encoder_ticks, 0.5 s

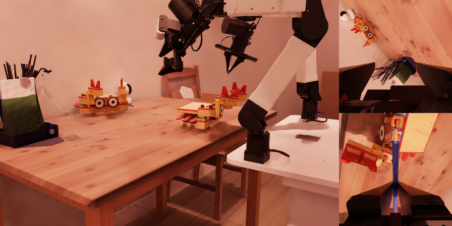R joints 52 97 94 -77 25 120, 273 -86 226, 41 -14 -90, 87 34 35, 7. L joints 13 58 59 -42 17 -43, 309 319 272, 76 -11 -64, -44 63 -64, 80. Camera -296 1139 334, 56 -80 -21, -82 -58 0
2635,3148,3118,1166,2338,3419,7,2197,2706,2723,1569,2238,1564,80

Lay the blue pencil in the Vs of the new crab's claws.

2771,3154,3087,1182,2391,3655,0,2197,2706,2723,1569,2238,1564,80
